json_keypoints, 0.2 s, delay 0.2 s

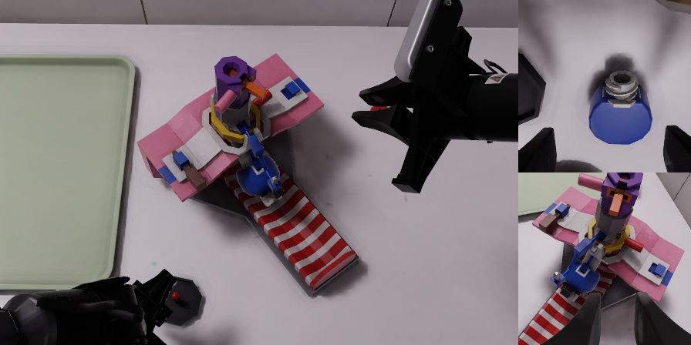R 324 -106 279, 37 68 -64, 92 -35 17, 18. L 138 166 54, 13 13 -98, -78 63 -2, 59. Camera -28 -8 864, 43 2 -90, 2 -100 -1
{"right": {"points": [279.6, -186.6, 355.3, 306.1, -98.9, 275.5, 341.5, -112.2, 281.9]}, "left": {"points": [121.7, 150.5, 172.3, 106.9, 190.6, 53.4, 168.6, 141.1, 55.4]}}

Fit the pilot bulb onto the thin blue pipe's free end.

{"right": {"points": [279.5, -186.6, 355.4, 306.1, -98.9, 275.6, 341.7, -112.2, 282.0]}, "left": {"points": [118.9, 150.2, 168.3, 101.7, 193.1, 50.4, 164.3, 141.9, 50.4]}}
